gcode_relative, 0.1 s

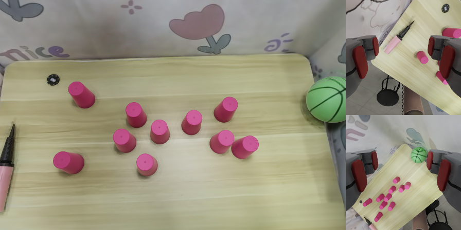R 489 -407 520, 36 -9 -93, -72 -66 -22, 106. L 380 427 285, 3 4 -100, 62 -78 -1, 105. Camera 274 4 707, 30 -4 -95, -3 -100 3

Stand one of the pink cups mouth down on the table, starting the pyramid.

T1 G91 G1 X19.0 Y0.7 Z-20.6 A-1.1 B-2.3 C-3.6 S106.0
T2 G91 G1 X31.1 Y-2.1 Z-2.1 A1.6 B-2.7 C-2.1 S106.0
